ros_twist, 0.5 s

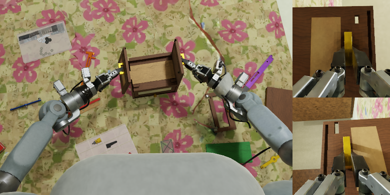R 499 -141 220, 60 80 1, 0 1 -100, 10. L 467 95 218, 61 -76 -21, 4 -24 97, 10. Camera 97 6 1200, 26 0 -97, -2 -100 0

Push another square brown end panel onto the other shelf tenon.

right_twist: {linear: {x: 0.000, y: 0.000, z: 0.000}, angular: {x: 0.00, y: 0.00, z: 0.00}}
right_gripper: {position: 0.000}
left_twist: {linear: {x: 0.000, y: -0.011, z: 0.011}, angular: {x: 0.00, y: 0.00, z: 0.00}}
left_gripper: {position: 0.000}
